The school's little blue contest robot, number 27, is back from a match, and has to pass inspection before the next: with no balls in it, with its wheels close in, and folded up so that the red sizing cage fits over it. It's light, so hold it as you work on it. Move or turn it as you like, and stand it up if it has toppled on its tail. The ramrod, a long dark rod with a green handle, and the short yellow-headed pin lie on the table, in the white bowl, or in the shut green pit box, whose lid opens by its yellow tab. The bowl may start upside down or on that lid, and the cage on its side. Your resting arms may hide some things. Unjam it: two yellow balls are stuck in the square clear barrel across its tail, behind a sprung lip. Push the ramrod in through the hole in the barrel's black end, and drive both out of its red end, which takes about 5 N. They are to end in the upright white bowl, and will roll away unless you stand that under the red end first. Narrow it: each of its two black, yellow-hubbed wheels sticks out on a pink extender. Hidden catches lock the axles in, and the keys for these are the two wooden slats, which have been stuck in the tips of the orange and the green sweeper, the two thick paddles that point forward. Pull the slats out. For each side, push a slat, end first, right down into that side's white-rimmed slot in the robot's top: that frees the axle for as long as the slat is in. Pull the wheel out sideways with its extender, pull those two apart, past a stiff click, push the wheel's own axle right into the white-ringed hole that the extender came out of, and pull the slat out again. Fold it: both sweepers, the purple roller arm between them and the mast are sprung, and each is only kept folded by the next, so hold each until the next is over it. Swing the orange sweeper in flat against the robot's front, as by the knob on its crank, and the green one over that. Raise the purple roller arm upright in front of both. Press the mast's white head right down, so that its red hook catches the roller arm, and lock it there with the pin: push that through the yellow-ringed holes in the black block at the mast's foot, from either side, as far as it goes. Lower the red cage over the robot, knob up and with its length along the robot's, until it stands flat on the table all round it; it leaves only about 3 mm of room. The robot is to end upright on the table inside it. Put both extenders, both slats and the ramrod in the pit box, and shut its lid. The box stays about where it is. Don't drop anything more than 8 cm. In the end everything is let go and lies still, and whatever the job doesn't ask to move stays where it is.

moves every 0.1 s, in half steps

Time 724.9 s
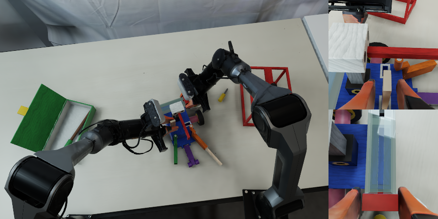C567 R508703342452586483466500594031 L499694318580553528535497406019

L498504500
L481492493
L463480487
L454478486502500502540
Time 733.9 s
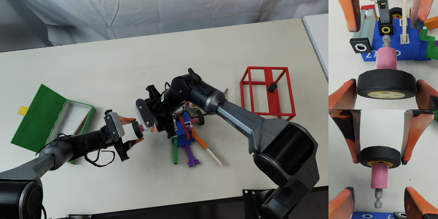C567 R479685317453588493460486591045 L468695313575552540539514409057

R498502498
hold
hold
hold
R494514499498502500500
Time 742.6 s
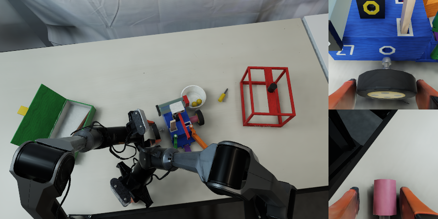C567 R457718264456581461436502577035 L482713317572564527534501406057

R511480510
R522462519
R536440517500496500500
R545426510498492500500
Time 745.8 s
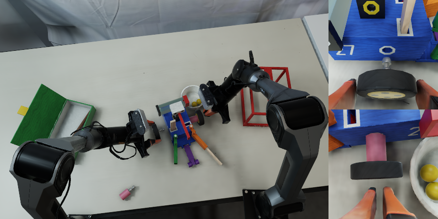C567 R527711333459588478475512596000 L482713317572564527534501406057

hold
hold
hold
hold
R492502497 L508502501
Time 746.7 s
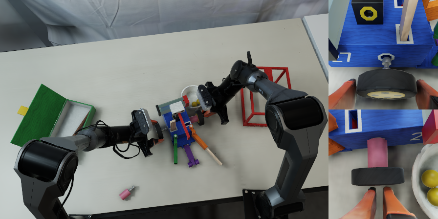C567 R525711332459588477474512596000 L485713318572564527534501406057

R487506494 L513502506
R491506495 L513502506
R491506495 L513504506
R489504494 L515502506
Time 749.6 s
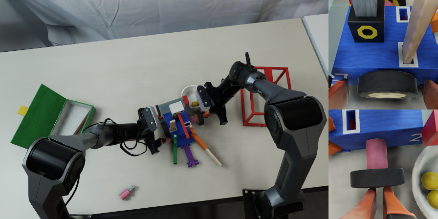C567 R525712332459588478474512596000 L490713320572564527534501406074

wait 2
R512492504
R527486508
R535470511502502500500
R538456517508502499500
R536448521514504498500 L485490494
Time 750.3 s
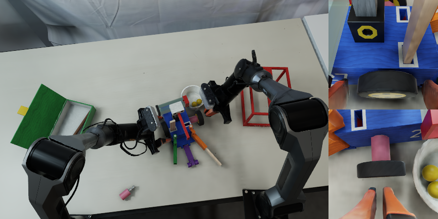C567 R528708333457588478476512596000 L490713320572564527534501406074

R534448519515504496500 L469484488
R526466514511502495500 L454478480
R521482511507502495500 L445480474
R517492510505500495500 L455482474500504502500
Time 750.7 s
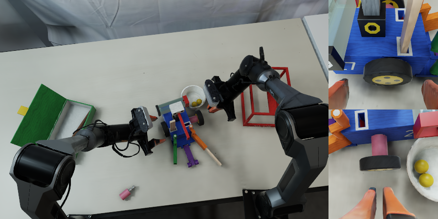C567 R530703333458589482476508597000 L484709318574562528535501406074

R515494510 L469482474500508500500
R515494510 L491472475502508498460
R513494510 L507464477503506496460
R511494510 L531444482503502490468
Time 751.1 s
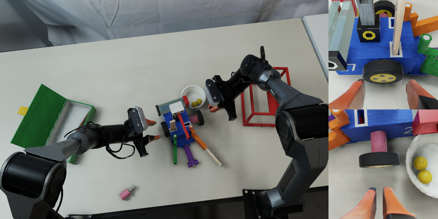C567 R531703334459589483476508597000 L484703316576559527532502405036

R507496505 L548428488504498484487
R504498503 L542432491503498480500
L526440500501498478500
L512464504500498484500
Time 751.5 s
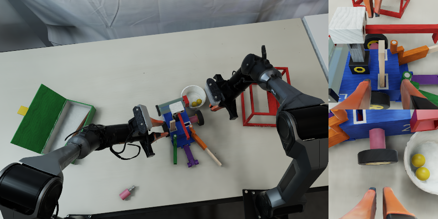C567 R531702335459590484476507597000 L491693314582550527532500405027

L503482504501498492500
L497492506
L495496505
L494498503
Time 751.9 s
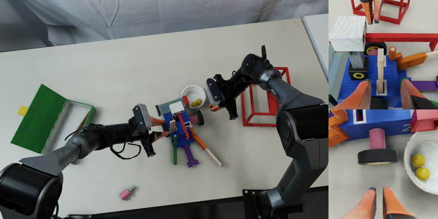C567 R531702335459590484476507597000 L491692314583548527532499405027

L494498503
L496498503
L496500501
hold
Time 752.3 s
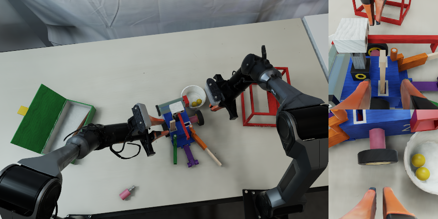C567 R531702335459590484476507597000 L491691314583548528532499405027

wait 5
L509510505
L519516509
L532522514
L542526518
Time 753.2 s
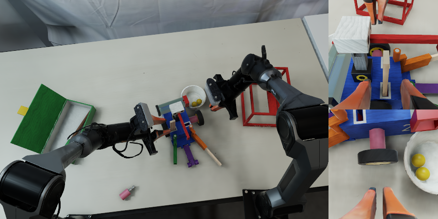C567 R531702335459590484476507597000 L493693316583548529534499406027

L538524517500500500500
L532520514
L521512509
L513506506
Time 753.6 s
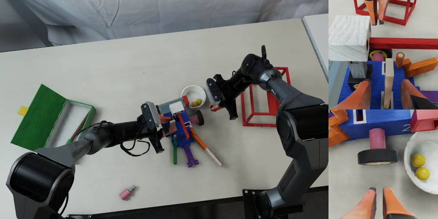C567 R531702335459590484476507597000 L497695318583548530534499406027

L508504503
L508504501
L508504501
L508504501
L506504501
L504502501
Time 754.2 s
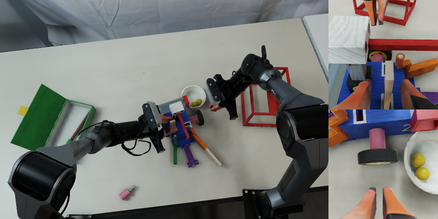C567 R531702335459590484476507597000 L498696318583548529534499406027

hold
L500500500500500500473
L500500500500498500473
L500500500500498500488
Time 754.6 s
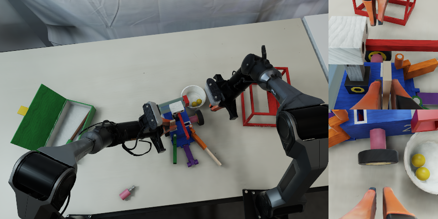C567 R531702335459590484476507597000 L498696318583548529534499406005

hold
hold
hold
hold
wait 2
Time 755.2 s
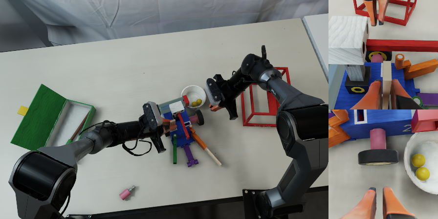C567 R531702335459590484476507597000 L498696318583548530534499406005

hold
L498480500
L498458500
L498440498
L502430498
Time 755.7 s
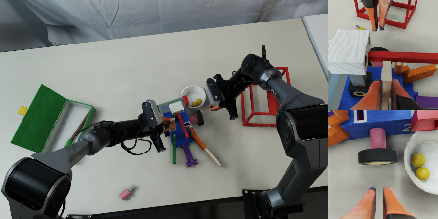C567 R531702335459590484476507597000 L498691318582549530535499406005

L502450498
L500474498
L500490500
L500494502
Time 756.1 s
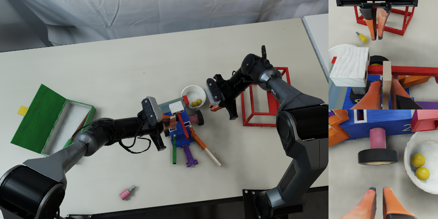C567 R531702335459590484476507597000 L498687318582548530535499406005

L500494502
L500492502
L500494502
L498496502
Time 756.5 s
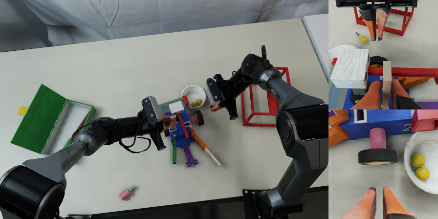C567 R531702335459590484476507597000 L498686318582548529534499406005

hold
hold
hold
hold
L485496492494490499496
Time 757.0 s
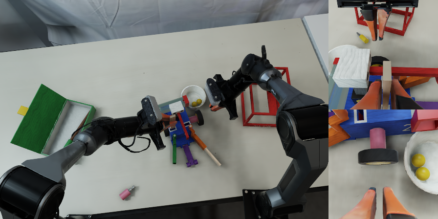C567 R531702335459590484476507597000 L498686318582548530534499406005

L468492486488478496496
L440488480479458491496
L420488481470442484496
L409486488466432479496
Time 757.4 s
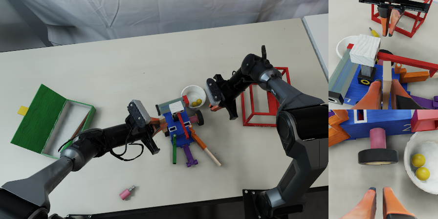C567 R531702335459590484476507597000 L489682314577548543554489416005

L408488494467430475496
L409492500470430472496
L411496504470432470496
L410500508470432468496
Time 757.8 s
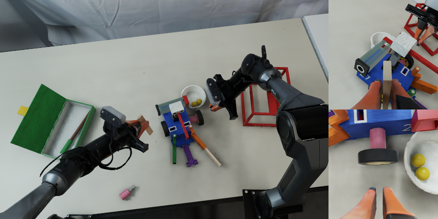C567 R531702335459590484476507597000 L474679314563545563578467446005

L412502510468434465496
L412506510469434463496
L412510510471434464496
L414514509471436464496
